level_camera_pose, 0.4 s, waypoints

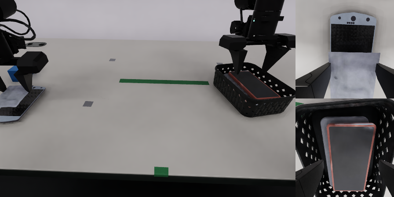R 287 225 447, 1 99 -15, 99 1 13, 79. L -333 251 384, 0 100 7, 100 0 2, 62. Camera 302, 0 59 81, 100 -1 0
R572556362501599485599501513079 L417563346500600507600500502062

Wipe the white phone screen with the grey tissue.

R572556362501599485599501513080 L417563345500600507600500498058
